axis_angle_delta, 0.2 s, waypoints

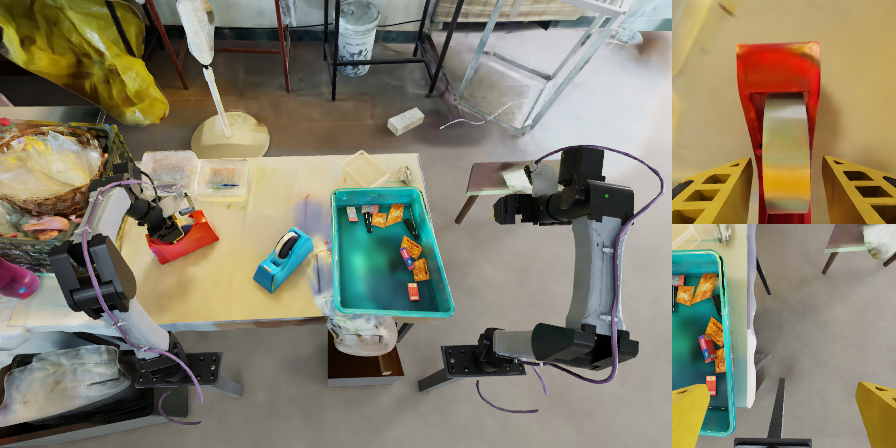R 275 -438 301, 46 2 -89, 1 -100 -2, 93. L 363 436 110, 16 -29 -94, -88 -48 0, 43. Camera -144 17 987, 50 -3 -87, -3 -100 2

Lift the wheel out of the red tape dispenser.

left gripper: 1.0
